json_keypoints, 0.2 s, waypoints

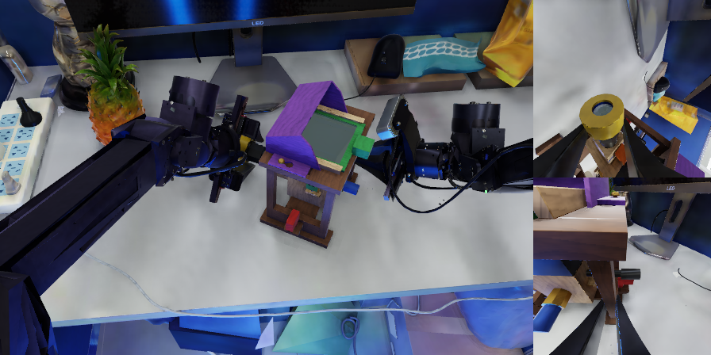R 472 -273 70, 59 73 -36, 78 -63 0, 12. L 521 -105 72, 39 -61 -69, 55 -45 70, 42. Camera 71 -12 607, 59 -15 -80, -25 -97 0
{"right": {"points": [401.2, -359.9, 113.0, 459.3, -262.8, 70.2, 484.1, -282.8, 70.1]}, "left": {"points": [474.5, -32.7, 155.5, 538.4, -119.3, 94.0, 503.9, -91.3, 50.3]}}

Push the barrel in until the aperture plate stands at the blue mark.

{"right": {"points": [401.7, -362.3, 114.0, 464.7, -269.1, 71.2, 480.2, -281.7, 71.1]}, "left": {"points": [474.5, -32.6, 156.1, 536.6, -117.6, 92.1, 505.8, -92.6, 53.1]}}
